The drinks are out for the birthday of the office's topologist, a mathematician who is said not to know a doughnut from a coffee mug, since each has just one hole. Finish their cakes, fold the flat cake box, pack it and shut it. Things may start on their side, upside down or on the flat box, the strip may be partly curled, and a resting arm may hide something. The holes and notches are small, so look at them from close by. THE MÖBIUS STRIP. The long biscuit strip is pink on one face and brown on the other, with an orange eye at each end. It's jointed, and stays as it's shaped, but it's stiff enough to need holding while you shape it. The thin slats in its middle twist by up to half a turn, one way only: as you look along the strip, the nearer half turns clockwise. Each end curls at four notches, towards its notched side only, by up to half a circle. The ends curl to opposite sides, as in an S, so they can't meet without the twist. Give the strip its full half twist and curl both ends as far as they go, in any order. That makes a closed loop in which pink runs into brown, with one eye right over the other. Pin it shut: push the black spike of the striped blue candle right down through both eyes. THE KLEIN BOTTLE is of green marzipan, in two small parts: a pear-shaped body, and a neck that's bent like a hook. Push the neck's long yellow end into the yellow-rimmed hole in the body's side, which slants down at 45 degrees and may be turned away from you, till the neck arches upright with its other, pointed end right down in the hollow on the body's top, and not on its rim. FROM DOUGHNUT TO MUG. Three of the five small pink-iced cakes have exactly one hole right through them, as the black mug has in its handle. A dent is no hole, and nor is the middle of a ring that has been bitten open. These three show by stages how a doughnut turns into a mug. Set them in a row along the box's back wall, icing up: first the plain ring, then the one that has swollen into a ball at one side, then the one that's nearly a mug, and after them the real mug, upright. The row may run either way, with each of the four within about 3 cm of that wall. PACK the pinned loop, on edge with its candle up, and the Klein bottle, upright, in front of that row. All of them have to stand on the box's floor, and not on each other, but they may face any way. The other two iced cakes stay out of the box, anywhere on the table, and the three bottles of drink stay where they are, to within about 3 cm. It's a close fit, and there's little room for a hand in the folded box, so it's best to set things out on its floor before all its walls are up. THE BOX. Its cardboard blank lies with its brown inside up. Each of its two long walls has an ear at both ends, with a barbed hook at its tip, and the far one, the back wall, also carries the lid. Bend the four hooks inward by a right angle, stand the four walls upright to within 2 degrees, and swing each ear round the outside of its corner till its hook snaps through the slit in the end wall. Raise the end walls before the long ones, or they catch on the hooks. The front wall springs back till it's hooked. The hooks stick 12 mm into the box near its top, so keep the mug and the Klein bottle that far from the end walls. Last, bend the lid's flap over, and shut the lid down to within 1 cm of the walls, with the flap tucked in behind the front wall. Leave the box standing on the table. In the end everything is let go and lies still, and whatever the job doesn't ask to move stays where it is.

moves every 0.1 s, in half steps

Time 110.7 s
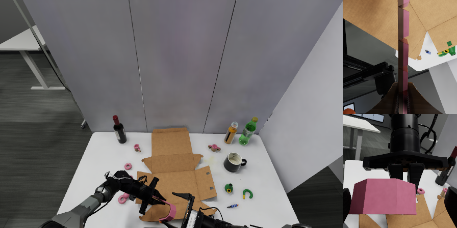C545 R493684300408506539536472589100 L490698310574566486539474588008

R499504488
R499506484
R501506488
R504504494
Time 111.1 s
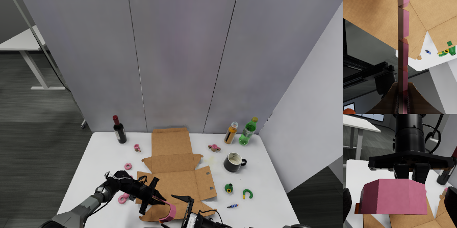C545 R492685298408507540536472589100 L490698310574566486539474588008

R504502498
R504502500
hold
R504500500
hold
R504500500
R504502500
R504502500
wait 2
R502500500502500500495
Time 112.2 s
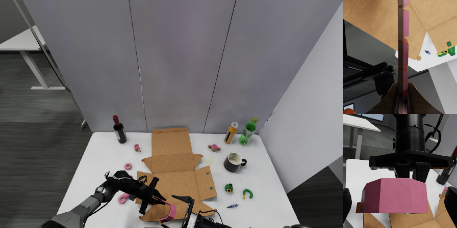C545 R493685297409507540536471589099 L490698310574566487539474589008

R502500500502500500495
R502498500500500502490
R500498500500500502490
R500498500500500502490
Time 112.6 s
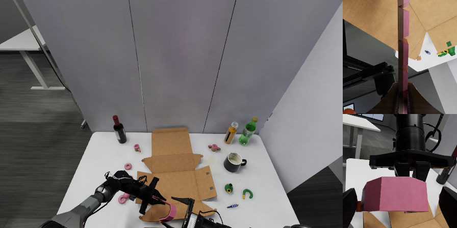C545 R493685297409507540536471589086 L490698310574566487539474589008

R500498500500500500490
R500498500500500500490
R500500500500500500490
R500500500500500500490
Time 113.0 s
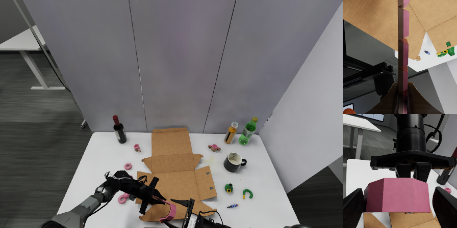C545 R493685297408507539536471589071 L490698310574566487538474589008

R500500500500500500490
R500500502500500500490
R500500504500500500490
R500498504500500500490
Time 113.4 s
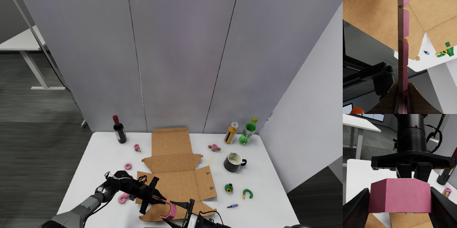C545 R493685297408507540536471589057 L490698311574566487538474589008

R500500502500500500490
R500500500500500500490
R498500500500500500495
R498500500500500500495
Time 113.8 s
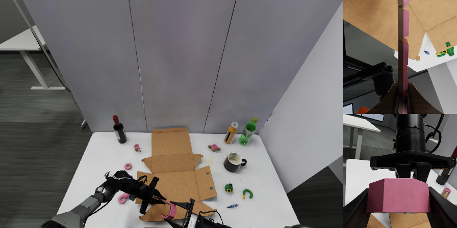C545 R493685297408507540536471589055 L490698310574566487538474589008

R500500500500500500495
R500500500500500500505
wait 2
R510486499506506504500 L512480499506506504493
R522468497512514507500 L524460503512512505493
R533458508511522511500 L539448512516514505493
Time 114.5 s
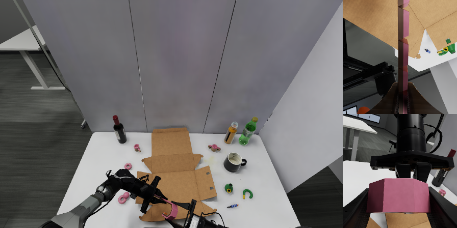C545 R495682297410504543540468586055 L492695311572568487542472586008

R539454520505528514500 L545448523518512503493
R538462542491530519500 L544460540512502499493
R537472560479532523500 L541474552506494496493
R536480568471530526500 L537486560504488494493
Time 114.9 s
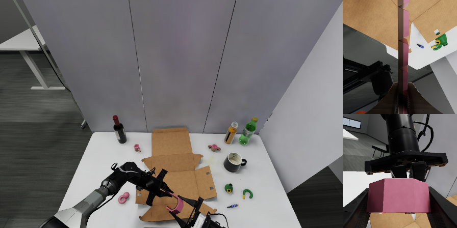C545 R500676301417497556555474580055 L498688316572569489545466583008

R536482574468532528500 L540488564504486492493
R540484576468532530500 L542490564504484492493
R542486576468532530500 L542492564504484494493
R544486574468530532500 L542492562506482496493
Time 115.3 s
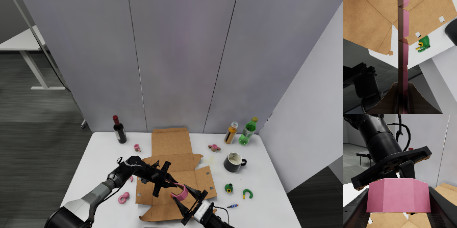C545 R505673312427495568569496573055 L504687325575566496537463585008

R544486572468530534500 L541490560506482498493
R546488570470530534500 L541490558508482498493
R548490567470530534500 L541490556510484499493
R550490563472528536500 L543490554512484501493
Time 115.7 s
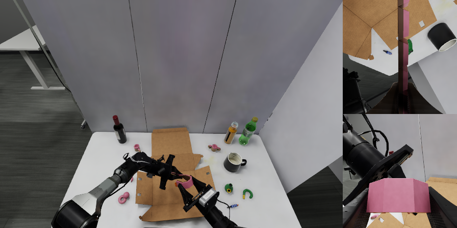C545 R511670321439494579577519561055 L510685334575566505530459586008

R552490563472528538500 L543488554512484501493
R553492559474528538500 L543488552514486503493
R555492557474528538500 L545488550516486503493
R557492555476528539500 L545486548520486503493
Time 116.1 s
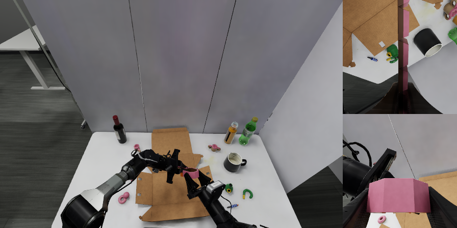C545 R518669329452494587579541546055 L516684342573567515525454585008

R557492555476528539500 L545484548522486503493
R559492553478528541500 L547484545522488505493
R561492551478526541500 L547482543524490505493
R563492549480528543500 L549480543528492504493
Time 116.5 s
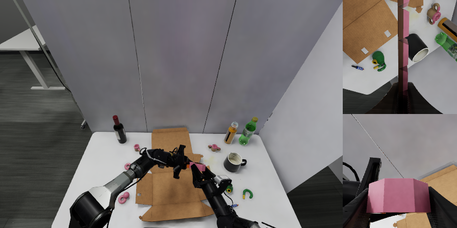C545 R526667336464495593573561531055 L522682348569568525522447582008

R563494549480528543500 L551480543530494504493
R565494544483528545500 L550478541532496502493
R564494542485528545500 L552478541534496502493
R566494540485528545500 L554476539538498502493
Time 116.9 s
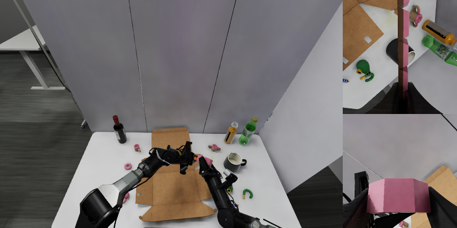C545 R535666342478498598559579515055 L529680354566565537523436573008

R564494538487528545500 L552474537538500502493
R564494534488526543500 L554470535538504500493
R564494532490526543500 L554470533538506500493
R566494530492526542500 L556470531540508498493
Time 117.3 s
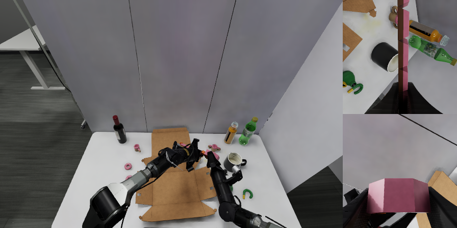C545 R543666347491501600541591503055 L536678359566560546525425561008

R566492528493528544500 L556466531542510498493
R566492526495528546500 L556464529542512498493
R565492524497528546500 L558462527544514496493
R565492522497528546500 L557460525544516494493
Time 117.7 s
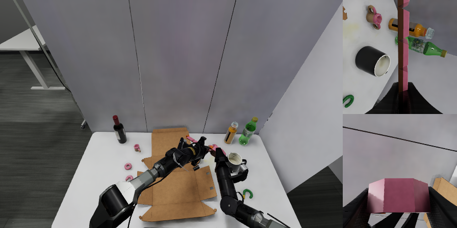C545 R552665350503505600519598495055 L544676364569551552529415544008

R565492520499528548500 L559458525544518494493
R565492518499526546500 L557458525544518494493
R563492516500526544500 L553460525542518492493
R547492513502518532500 L537464518532514492493
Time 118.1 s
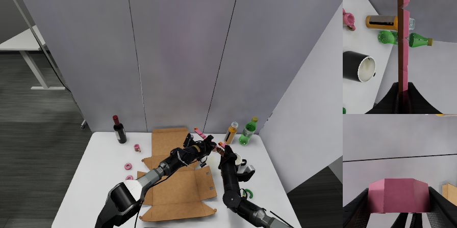C545 R560665353515509599494600492055 L552673368575539553531408524008

R541492510502516528500 L531468514528512492493
R537492510503514524500 L529468512524510493493
R537492510503516522500 L529468512524510493493
R533492508503514520500 L525472513520510493493
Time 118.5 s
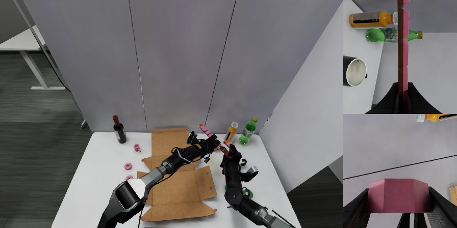C545 R564665353520510597481598494055 L557670369580532551530406512008

R524494507501510514500 L515476509516506493493
R524494507501510512500 L514478507512504493493
R524496507501510512500 L514478507512504495493
R527494509503510514500 L517476509514506495493
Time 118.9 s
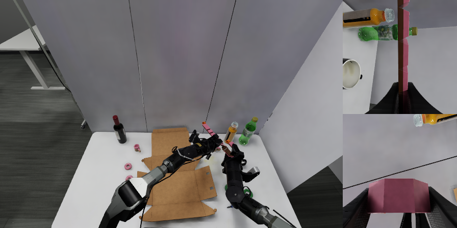C545 R566664354523512597474596495055 L559669370582528549529405506008

R526494507503510514500 L517476509516506495493
R522496507503508512500 L512478507512504495493
R516496505503508510500 L506480506510502495493
R512496505503506510500 L502480506510500497493
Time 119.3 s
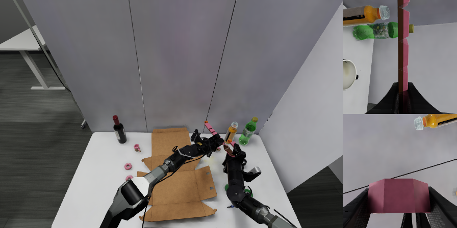C545 R568664354524512596474596495055 L561669370584526547527404504008

R512496505503506510500 L500480506510500499493
R512496505503506512500 L500480504510500499493
R512496505503506512500 L500480504510500499493
R510498505503506512500 L500480504510500499493
R510496505503506512500 L500480504510500499493
R512496505503506512500 L500480506510500499493
R510498505503506510500 L498482506510500499493
R510498505503506510500 L498482504510500499493
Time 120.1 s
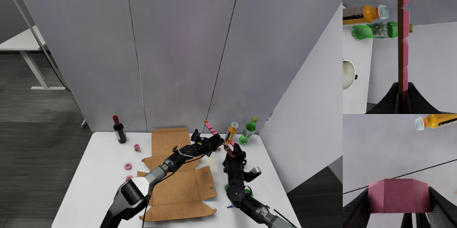C545 R568664354525511596474596495055 L562669370585525547527404504008

R510498505503506512500 L500482504510498499493
R510498505501506512500 L498482504510498499493
R510498505501506512500 L498482504508498500493
R510498505501504510500 L498482504508498500493
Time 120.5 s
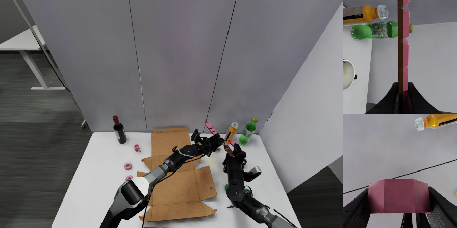C545 R568664354525511596474596495055 L562669370585525547527404504008

R510498505503504510500 L498482504510498499493
R510498505503504512500 L498482504508498500493
R510498503503506512500 L498482504510498501520
R510498505503506512500 L498482504510498499520
R510498505503504510500 L498482504508498500514
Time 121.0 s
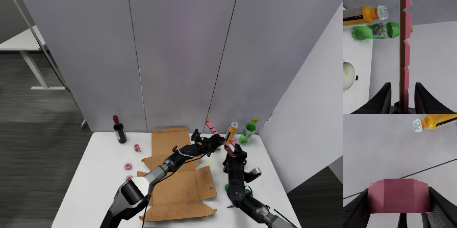C545 R569664354526513596469595496055 L561669370585525547528404502025

R506494506 L498482504506498498500
R502494506 L498482504
R500494504 L498482504
R498494504 L498482504504496498500
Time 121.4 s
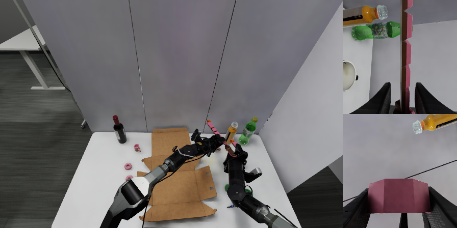C545 R570665354527513595468595496055 L562669370585525547528404502026

R498494504 L498482506504496498500
R498494504 L498482506504496496500
R498494504 L500482504506498498500
R498494504 L500484504506498498500
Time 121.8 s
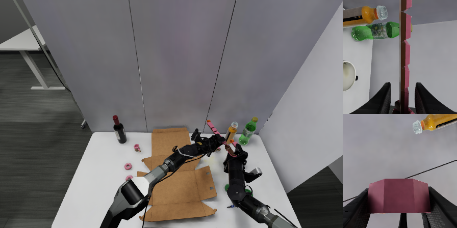C545 R570665354527513595468595496055 L562669370585525547528404501026

R498494504 L498484504
R500494504 L498484504
R498494504 L498484504
R498496504 L498486506
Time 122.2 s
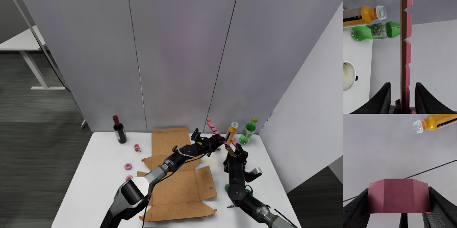C545 R570664354527512596468595497055 L562668370585525547528404501026

R498496502 L498486506
L498486504
L498484504
L498486506
L498486506
L484482497
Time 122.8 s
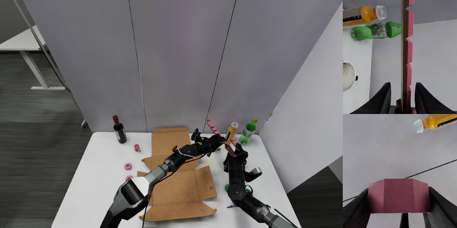C545 R570664354527512596468595497055 L561668370585525547528404500026

L469478490
R500500502 L451476481
L439474481500494496500
L433476486498496496500
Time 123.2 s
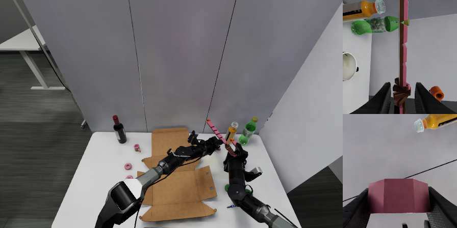C545 R570664355526512596468595497055 L556665364586525545527404501026

L432480494494496496500
L436488498490498499500
L442498493486502501500
R510508501492496502500 L445508491482502501500
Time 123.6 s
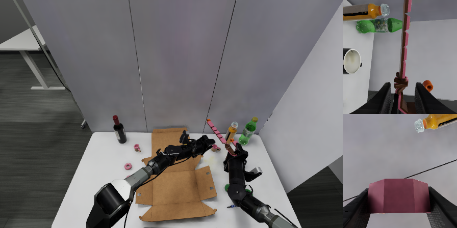C545 R570664355526512596468595497055 L546663362587526543526404507026

R518516501484490507500 L445516489480504503500
R522522495478480509500 L445528487478502505500
R523524489475474513500 L443534483476502507500
R515528479477468513500 L439546479472502510500
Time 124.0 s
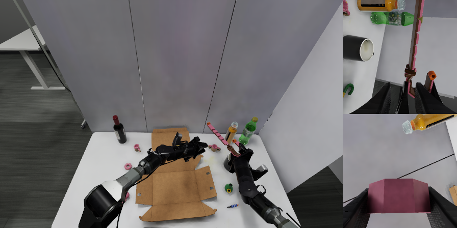C545 R574666355516524596464592483055 L537667359587533536528406519026

R506532472477464513500 L437554476469502512500
R498528472483472511500 L449544481476500509500
R490524465487468511500 L453546481476500509500
R488522461491468513500 L455546481476500509500
